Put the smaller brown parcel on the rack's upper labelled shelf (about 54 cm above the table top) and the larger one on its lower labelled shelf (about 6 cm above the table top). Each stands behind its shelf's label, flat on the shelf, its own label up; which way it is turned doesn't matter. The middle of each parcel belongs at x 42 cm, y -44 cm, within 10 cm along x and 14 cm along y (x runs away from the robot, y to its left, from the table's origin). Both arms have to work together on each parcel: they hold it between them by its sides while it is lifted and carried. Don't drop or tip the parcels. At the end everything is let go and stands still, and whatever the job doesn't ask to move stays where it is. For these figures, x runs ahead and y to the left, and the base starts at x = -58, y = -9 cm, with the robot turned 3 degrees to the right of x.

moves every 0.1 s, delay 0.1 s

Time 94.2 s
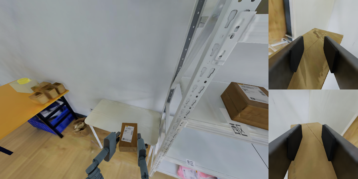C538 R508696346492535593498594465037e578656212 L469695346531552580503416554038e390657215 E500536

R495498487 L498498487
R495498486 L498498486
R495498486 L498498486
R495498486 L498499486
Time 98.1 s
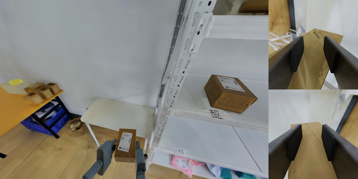C538 R505688328492535593498594465037e579654199 L466686328530552580504416554038e385654200 E500536

B479494490
B480494491
B481494490
B481493490
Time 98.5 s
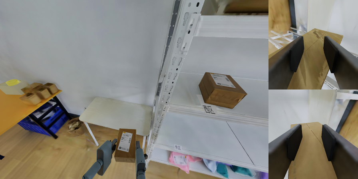C538 R505688328492535593498594465037e580654199 L466686328530552580504416554038e385654200 E500536

B482492490
B482491489
B482490489
B483490489
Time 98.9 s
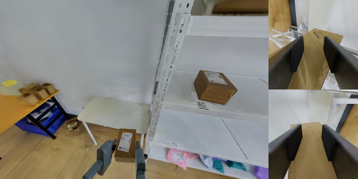C538 R505688328492535593498594465037e579654199 L466686328530552580504416554038e385654200 E500536

B483490489
B483490489
B483490489
B482490489
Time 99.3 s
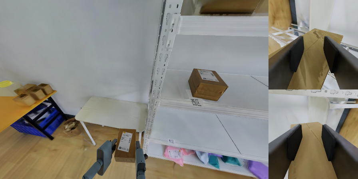C538 R505688328492535593498594465037e579654199 L466686328530552580504416554038e385654200 E500536

B482490489
B482490489
B482490489
B483490489
